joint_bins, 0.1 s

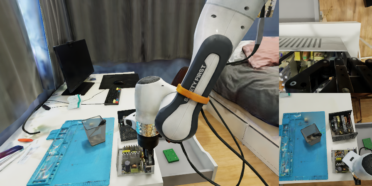R joints 3 17 26 -144 -23 159 -19, 385 250 44, 0 0 -100, -93 36 0, 4. Camera -1 456 535, 83 -38 -40, -43 -90 -2

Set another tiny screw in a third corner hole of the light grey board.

128 128 128 128 128 128 128 1
